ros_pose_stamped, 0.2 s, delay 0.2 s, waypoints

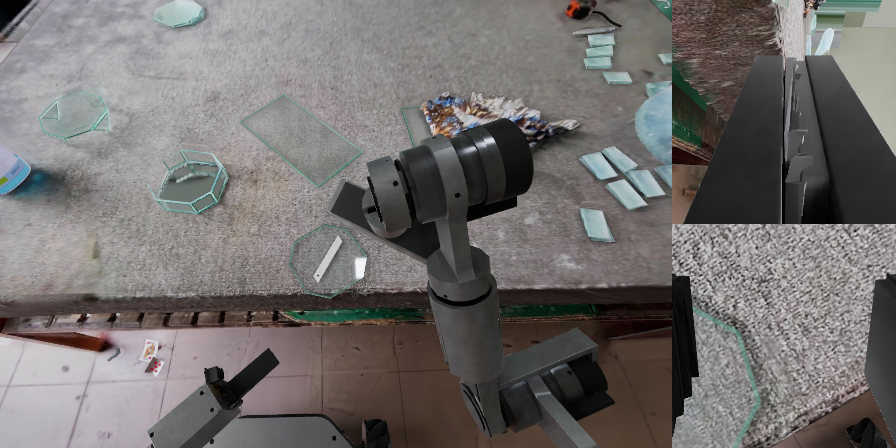R 463 -263 138, 36 -20 -91, -50 -86 -1, 46. L 287 -60 27, 66 -75 -10, 7 -7 99, 0. Camera 241 -165 580, 48 -2 -88, -2 -100 1
right_pose: {position: {x: 0.4631, y: -0.2633, z: 0.1380}, orientation: {x: 0.944, y: -0.257, z: 0.203, w: 0.049}}
right_gripper: {position: 0.0456}
left_pose: {position: {x: 0.2872, y: -0.0595, z: 0.0266}, orientation: {x: 0.694, y: 0.262, z: 0.235, w: 0.628}}
left_gripper: {position: 0.0000}

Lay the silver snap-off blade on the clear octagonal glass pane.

right_pose: {position: {x: 0.4595, y: -0.2754, z: 0.1476}, orientation: {x: 0.943, y: -0.254, z: 0.208, w: 0.047}}
right_gripper: {position: 0.0453}
left_pose: {position: {x: 0.2873, y: -0.0597, z: 0.0266}, orientation: {x: 0.696, y: 0.262, z: 0.229, w: 0.628}}
